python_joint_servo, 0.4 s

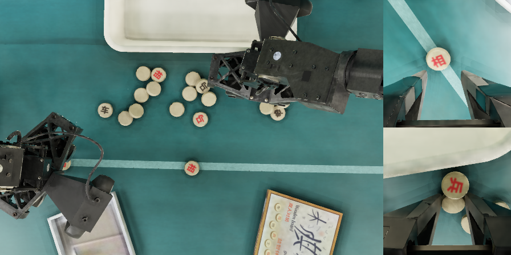R joints -15 21 20 2 49 82, 101 -93 12, 0 -1 -100, -16 -99 1, 21. L joints -5 -2 52 0 41 26, -23 223 25, 0 0 -100, -85 52 0, 32. Camera -10 2 863, 5 1 -100, 2 -100 -1
right.servo_j([-0.268, 0.374, 0.348, 0.026, 0.864, 1.432])
right.gripper.move(0.021)
left.servo_j([-0.096, -0.040, 0.903, 0.004, 0.708, 0.453])
left.gripper.move(0.032)

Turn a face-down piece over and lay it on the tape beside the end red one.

right.servo_j([-0.250, 0.322, 0.342, 0.025, 0.904, 1.443])
right.gripper.move(0.011)
left.servo_j([-0.096, -0.074, 0.884, 0.004, 0.750, 0.454])
